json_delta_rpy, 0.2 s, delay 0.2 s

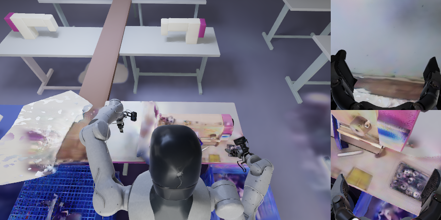R 358 -447 163, 76 31 -57, 38 -92 1, 121. L 537 338 117, 6 0 -100, -99 -9 -5, 113. Camera -92 26 1271, 55 -1 -83, 0 -100 1

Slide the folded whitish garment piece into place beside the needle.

{"done": true}
